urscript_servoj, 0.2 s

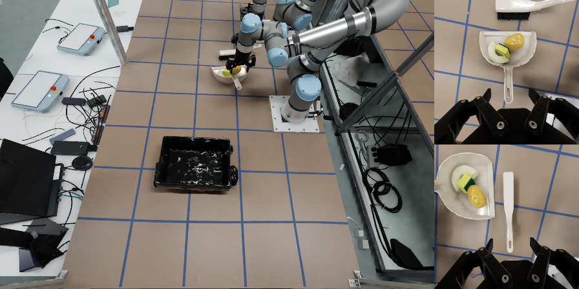R joints 119 -108 134 -118 -90 19, 225 -98 145, 0 0 -100, 18 -98 0, 88. L joints -89 -69 -135 -63 82 81, 320 213 161, 2 -10 -99, -98 -19 0, 88. Camera 468 1120 1018, -4 -47 -88, -100 -1 5
servoj([2.0780, -1.8766, 2.3371, -2.0528, -1.5780, 0.3298]) # right
rq_move(0) # right
servoj([-1.5496, -1.2092, -2.3583, -1.1074, 1.4357, 1.4205]) # left
rq_move(0) # left

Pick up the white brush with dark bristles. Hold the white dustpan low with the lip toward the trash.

servoj([2.0813, -1.8817, 2.3278, -2.0385, -1.5782, 0.3325]) # right
servoj([-1.5477, -1.2013, -2.3514, -1.1205, 1.4346, 1.4223]) # left
